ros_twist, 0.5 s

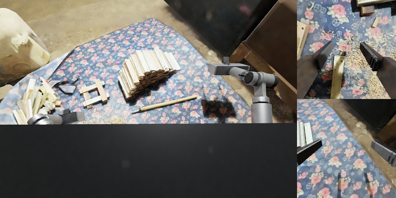R 653 -399 168, 73 -1 -68, -1 -100 1, 92. L 349 391 79, 26 6 -96, 24 -97 0, 47. Base. Camera 145 -1 842, 40 -1 -92, -1 -100 0

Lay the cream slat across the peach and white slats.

right_twist: {linear: {x: 0.000, y: 0.000, z: 0.000}, angular: {x: 0.00, y: 0.00, z: 0.00}}
right_gripper: {position: 0.092}
left_twist: {linear: {x: -0.224, y: 0.003, z: -0.011}, angular: {x: 0.01, y: 0.03, z: -0.16}}
left_gripper: {position: 0.048}
cmd_vel: {linear: {x: 0.000, y: 0.000}, angular: {z: 0.001}}
